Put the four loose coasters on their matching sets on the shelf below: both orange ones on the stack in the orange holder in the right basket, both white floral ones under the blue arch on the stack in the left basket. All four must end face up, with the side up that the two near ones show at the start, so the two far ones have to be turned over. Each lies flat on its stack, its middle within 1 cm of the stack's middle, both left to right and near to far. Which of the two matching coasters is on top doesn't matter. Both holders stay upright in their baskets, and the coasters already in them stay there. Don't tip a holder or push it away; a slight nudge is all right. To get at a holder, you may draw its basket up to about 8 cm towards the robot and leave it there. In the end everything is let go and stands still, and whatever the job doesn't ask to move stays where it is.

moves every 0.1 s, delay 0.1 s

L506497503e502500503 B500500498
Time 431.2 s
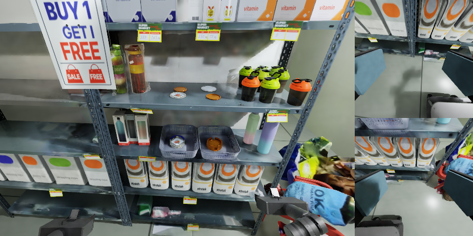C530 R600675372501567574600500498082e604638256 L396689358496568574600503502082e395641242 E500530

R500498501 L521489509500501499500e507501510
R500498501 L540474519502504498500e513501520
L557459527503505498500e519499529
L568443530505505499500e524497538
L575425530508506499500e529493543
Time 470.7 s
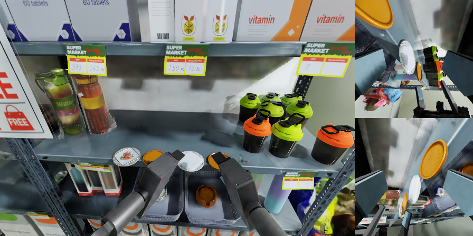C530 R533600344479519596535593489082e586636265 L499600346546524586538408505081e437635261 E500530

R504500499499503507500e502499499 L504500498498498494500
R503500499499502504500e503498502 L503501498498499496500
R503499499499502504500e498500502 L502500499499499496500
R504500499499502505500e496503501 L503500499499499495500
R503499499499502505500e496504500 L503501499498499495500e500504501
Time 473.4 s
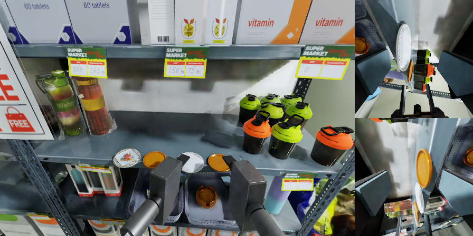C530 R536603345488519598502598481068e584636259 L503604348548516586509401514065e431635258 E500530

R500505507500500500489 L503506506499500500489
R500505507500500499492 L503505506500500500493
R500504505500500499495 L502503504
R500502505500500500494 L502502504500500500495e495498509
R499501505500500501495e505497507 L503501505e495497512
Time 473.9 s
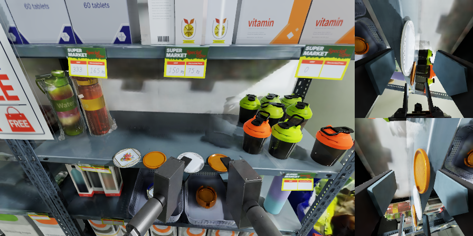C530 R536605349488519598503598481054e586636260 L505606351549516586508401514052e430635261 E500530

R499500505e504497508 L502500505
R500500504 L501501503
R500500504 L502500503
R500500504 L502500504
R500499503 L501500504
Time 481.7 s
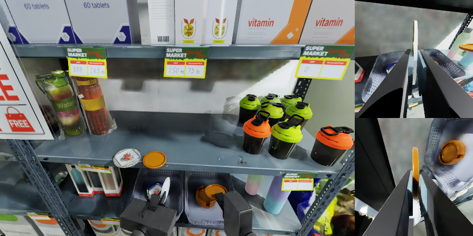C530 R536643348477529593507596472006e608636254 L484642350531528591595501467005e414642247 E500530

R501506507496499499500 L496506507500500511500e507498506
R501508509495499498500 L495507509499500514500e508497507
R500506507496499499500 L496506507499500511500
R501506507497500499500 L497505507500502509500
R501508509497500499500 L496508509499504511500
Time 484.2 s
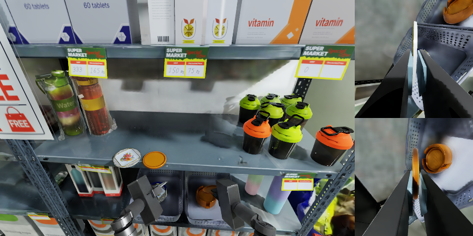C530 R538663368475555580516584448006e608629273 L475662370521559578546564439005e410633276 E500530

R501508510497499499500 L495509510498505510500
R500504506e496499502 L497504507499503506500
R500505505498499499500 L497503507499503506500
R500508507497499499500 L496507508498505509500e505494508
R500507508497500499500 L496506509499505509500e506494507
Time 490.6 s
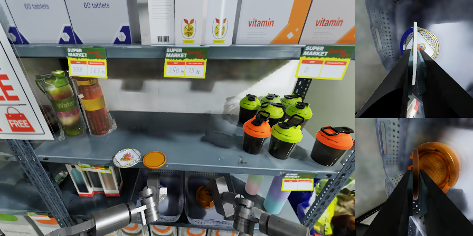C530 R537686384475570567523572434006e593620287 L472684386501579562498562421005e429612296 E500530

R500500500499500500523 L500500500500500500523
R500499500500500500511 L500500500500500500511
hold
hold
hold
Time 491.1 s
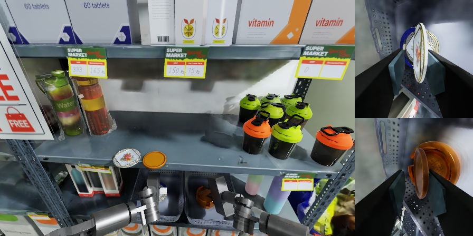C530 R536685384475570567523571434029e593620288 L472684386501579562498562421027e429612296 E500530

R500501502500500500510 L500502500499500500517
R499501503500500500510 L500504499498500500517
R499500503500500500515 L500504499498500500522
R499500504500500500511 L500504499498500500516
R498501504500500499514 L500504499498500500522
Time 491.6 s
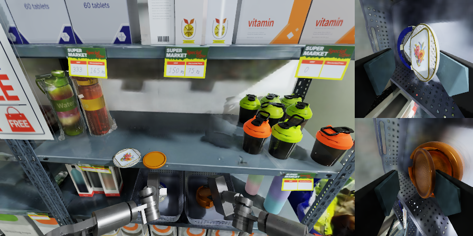C530 R536686386475570567523571434048e592619288 L472686385500580560498560420057e430611296 E500530

R498501503500500499511 L500503500499500500517
R498500503500500500514 L500499498499500501510
R499500504500500500510 L500496495499500501505
R499501504500500500513 L501495494500497497500
R498501503500500500510 L501496494500494494500
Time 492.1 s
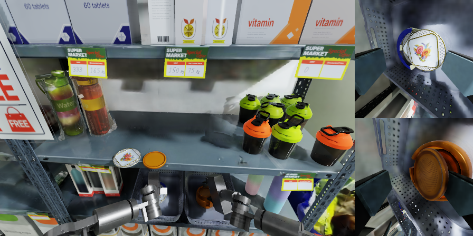C530 R536687387476570567523571434073e589618289 L472684384500581558499558419081e430610297 E500530

R499500501500500500506 L498501494499490492494
R499499501 L499502495499487490494
L499502495500486490492
L500502495500486489494
R501499499 L500503495499486489493e494504499
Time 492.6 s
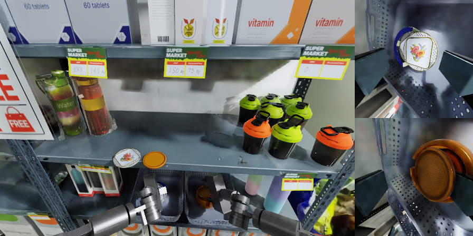C530 R535687388476570567523571434082e588618290 L472685381502582558527555421072e428615294 E500530

R501498498501500501500 L499503496499487490495e493502501
R501496496 L499502497500487490493
R502495494501500500500 L499502495500486490494
R501493494502500501500 L499503494499486490493
R503494494 L500503495499486489495
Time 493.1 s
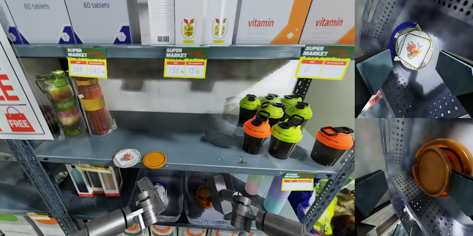C530 R535684387475568568523573436082e591619288 L471686379503582558558545432061e425618292 E500530

R503495495502500501500 L500503495500486489493e493505498
R502495495 L499503495500487490494e491504500
R502498496 L499501498500493495500
R502497498501500500500 L499501497499493494494
R502496496 L500501496500490492495
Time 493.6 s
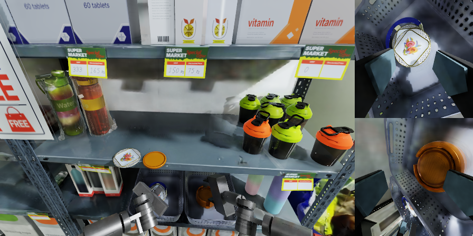C530 R536682384474566570523575438082e596621286 L471687377505582558578533447052e423620290 E500530

R501497496 L500502497500492494500
R501497497501500501500 L500502497499492494494e495500502
R501497497 L500501497500491493494e494501502
R502498497 L499500498500493495500
R501498498501500500500 L500502498499495496500
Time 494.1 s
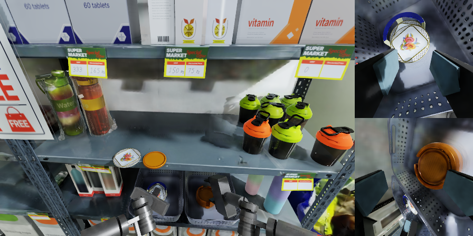C530 R537680382474565571522576439082e598622284 L471688375506581558590521461044e422622289 E500530

R501498498 L500501498500495496495
R501498497 L500501498500494496495
R501497498501500501500 L500502498500495496500
R501498498 L500501498500495496500e495500502
R502499498 L500501498500495496500e495500503
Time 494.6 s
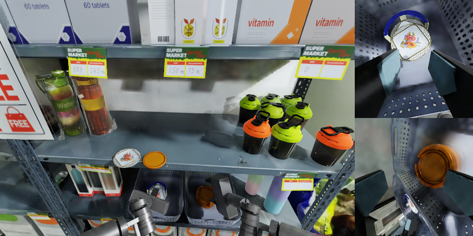C530 R537679381473564572522577440082e600623283 L471689374506581558595513471040e422623287 E500530

L499500500500497498500
R501499499 L499500499500497498495
R500498498 L500500499500496497495
R500498498501500500500 L500501499500495496500
R501498498 L500501498500495496500
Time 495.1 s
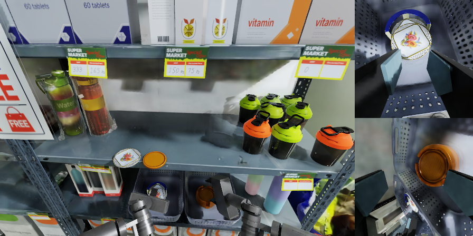C530 R538678381473563573522577441082e601624282 L471689374507581559597508478036e421624287 E500530

R501499498 L500501497499496497500
R501498498501500501500 L500501498499496497500e496500502
L500501499500497498500e495499503
L499500500501498498500
R500499499 L500500499500498498500
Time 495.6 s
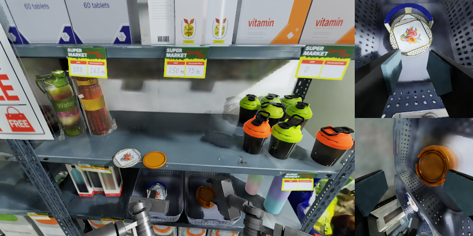C530 R538677380473562574521578442082e602624281 L471690373507581558599502486035e420624287 E500530

hold
hold
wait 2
L499505504
L498509507
L497511507500501500500
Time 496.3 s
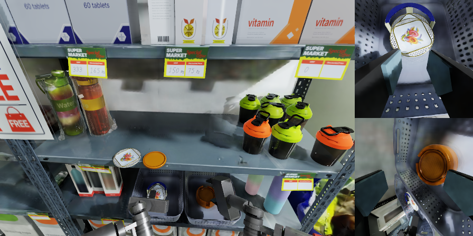C530 R538677379473562573521578442082e602624281 L470691373507581558599501487035e420624287 E500530

L497511508
L497510507
L498510508500501500500
L498508506
L499502508
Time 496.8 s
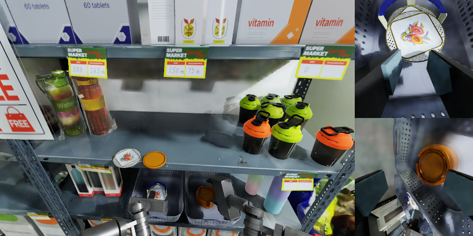C530 R538677379473562573521578442082e602624281 L469697377508581558599501485035e422621290 E500530

L501500513
L501499514500499500500
L500498512500498500500
L502498510
L501499506
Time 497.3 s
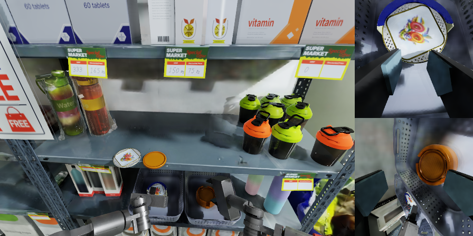C530 R538677379473562573521578442082e602624281 L469698383508581558599500487035e427614295 E500530

L501498502
hold
hold
L500498499
L500498498
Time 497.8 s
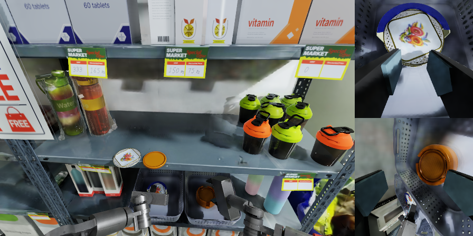C530 R538677379473562573521578442082e602624281 L470697385508581559599500487035e429612296 E500530

L500495494501499500511
L499491491502498500511
L500492489502499499500
L500492490502500500500
L500490491503499500535
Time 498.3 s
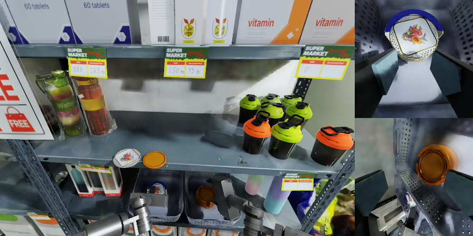C530 R538677379473562573521578442082e602624281 L469693381507579561599500489046e423619291 E500530

L499490491504499499535
L499490491503499499520
L499490491503499500500
L499490491504499500500
L499491490503499499500
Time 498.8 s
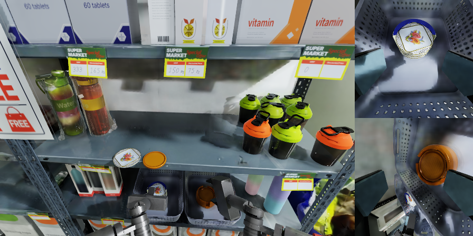C530 R538677379473562573521578442082e602624281 L469687377506575566600500491081e419626285 E500530

L499491490503499499500
L500492493503499500500
L500497496
hold
hold
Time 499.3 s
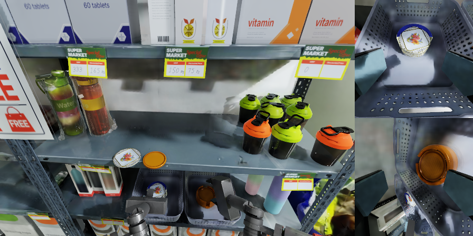C530 R538677379473562573521578442082e602624281 L469683373505571570600500492081e417629281 E500530

hold
L500503505500500500494
L500506510501500500494
L500507512502500500489
L501506512502500500489
L500506511501500500489
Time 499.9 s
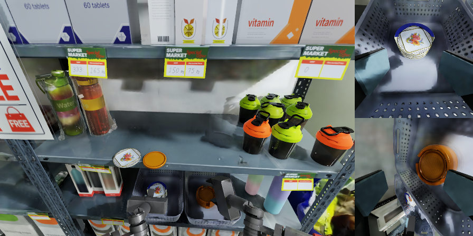C530 R538677379473562573521578442082e602624281 L469687376506570571600500492069e418627283 E500530

L500506512501500500489
L500506512502500500489
L501506512502501500489
L500504507501500500489
L500504508501500500489
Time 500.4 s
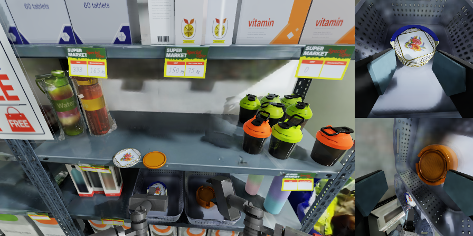C530 R538677379473562573521578442082e602624281 L469690382506568573600500491049e421624287 E500530

L501506510501500500489
L499506511501500501489
L500505508501501500489
L500503505501500500489
L500504504500500500489
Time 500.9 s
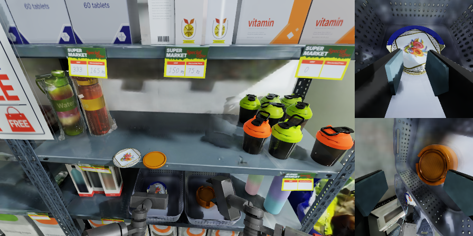C530 R538677379473562573521578442082e602624281 L469693387506567574600500491029e425619291 E500530

L500505503500500500493
L499505503
L500505503
L500504503
L501501502
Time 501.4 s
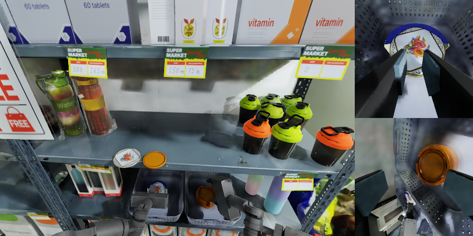C530 R538677379473562573521578442082e602624281 L470695390507566575600500491021e430613294 E500530

L500500501
L500499499
L500500498
L500502497e499504497
L501500497
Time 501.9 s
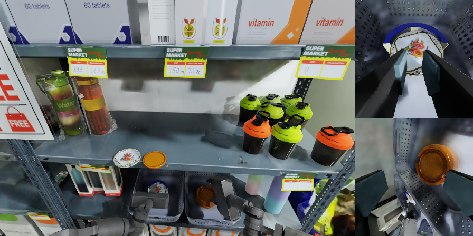C530 R538677379473562573521578442082e602624281 L470695389507566575600501490021e430612295 E500530

L500499497
L500497499
L500493498
L500490496
L501491492500500499506
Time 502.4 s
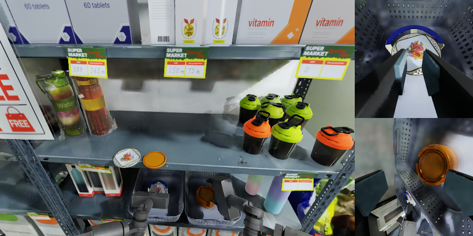C530 R538677379473562573521578442082e602624281 L470693388507566575600501490021e427617292 E500530

L499493489499500500506
L501493488
L500493488
L499493488
L500497493
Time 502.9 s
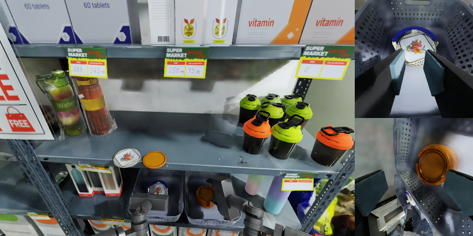C530 R538677379473562573521578442082e602624281 L470689382506567574600501491026e421625286 E500530

L500497493498499500540
L499493490497499500540
L500492489498500500540
L498493488498500500521
L499492488498500500505
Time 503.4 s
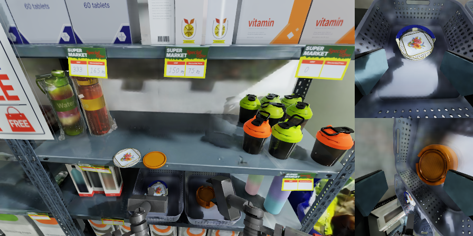C530 R538677379473562573521578442082e602624281 L469686377506569572600501492079e419628283 E500530

L499492489497499500500
L500494492
L500497497
hold
hold
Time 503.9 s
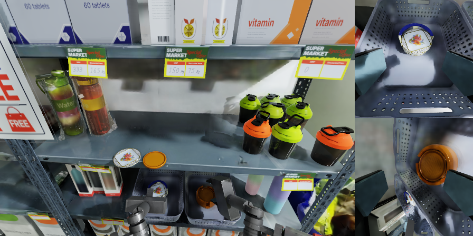C530 R538677379473562573521578442082e602625281 L468683373505571570600500493081e417629280 E500530

hold
R496496497501500500500 L499496498502503504500
R492492495502500501500 L498491496504505507500
R491492493502500501500 L497490495504505508500
R493494494502500501500 L498492496503504506500
R492493494502500501500 L498492496503505506500
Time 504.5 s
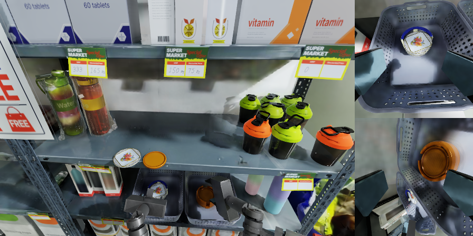C530 R536674378473560575521580444082e602626279 L468680372503568573599510487081e416630279 E500530

R491492493502500501500 L497490495504506507500e499506489
R491492493502500501500 L497490495505505507500e501507487
R493494495 L498493495503503506500
R492494495502500501500 L498493495503504506500
R492492493503500501500 L498490496504506507500
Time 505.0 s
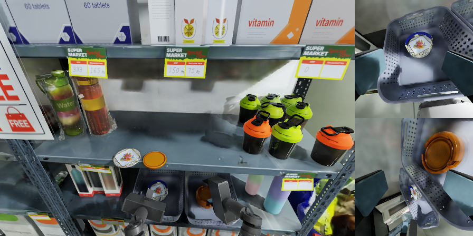C530 R532670375472557578519582447082e600627277 L466675369501563578595524479081e414633276 E500530

R491492492502500501500 L497491495504506508500e500506488
R493493494 L498492496504504506500e504506486
R493493495502500501500 L498494495503503506500
R491492494503500501500 L497490495504505508500
R491493492502500501500 L498490495504506507500
